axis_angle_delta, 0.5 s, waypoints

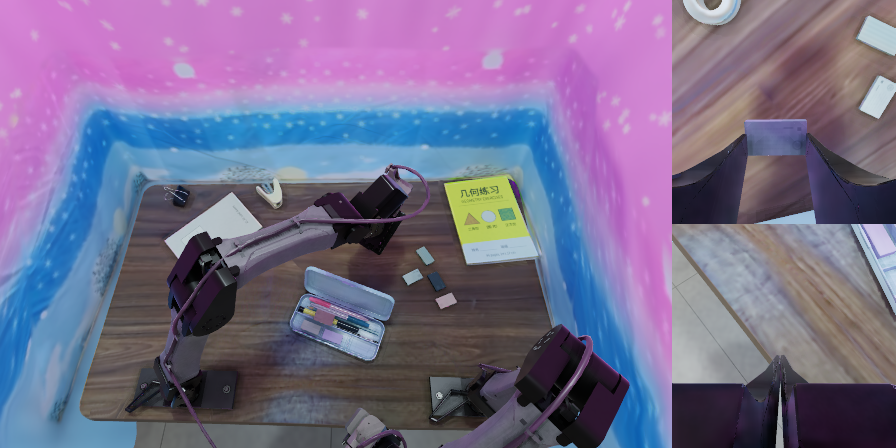R -64 -41 57, 58 68 -45, 77 -63 5, 0. L 321 -84 110, 48 -33 -81, -58 -81 -1, 42. Camera -90 -18 891, 49 2 -87, 3 -100 -1

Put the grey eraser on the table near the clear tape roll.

right position: 0.0 0.0 0.0; rotation: 0.40 0.80 -0.44 0.3
left position: 5.4 -5.2 -8.4; rotation: 0.06 0.08 -1.00 14.5; gripper: 3.2
